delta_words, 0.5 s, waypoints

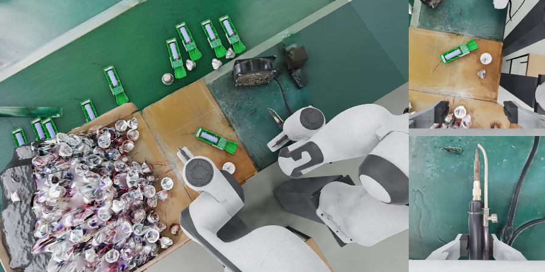R 301 1213 194, 0 100 1, 79 -1 62, 21. L -19 1064 31, 0 100 0, 63 0 -77, 78. Camera 1248, -1 99 15, 100 1 0

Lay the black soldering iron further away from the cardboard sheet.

R right 1 down 10 away 1 tipnear 1 cw 1 close 5 L right 0 tipaway 0 open 1
